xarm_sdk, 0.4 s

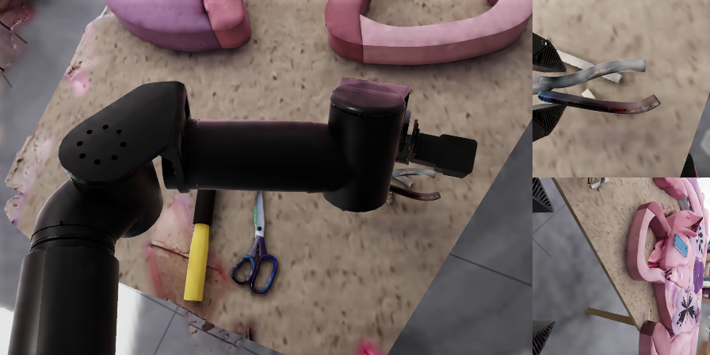R 267 -448 316, 75 29 -59, 36 -93 0, 103. L 443 -1 67, 11 2 -99, -97 21 -10, 34. Camera 149 0 858, 34 22 -92, 7 -98 -21
right.set_servo_cartesian([267.1, -448.4, 316.0, -179.6, -54.0, 20.8])
right.set_gripper_position(850)
left.set_servo_cartesian([442.5, -0.5, 66.6, -174.1, 2.2, -101.9])
left.set_gripper_position(284)

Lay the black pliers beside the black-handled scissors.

left.set_servo_cartesian([428.1, 20.1, 67.1, -175.4, 2.5, -120.1])
left.set_gripper_position(0)
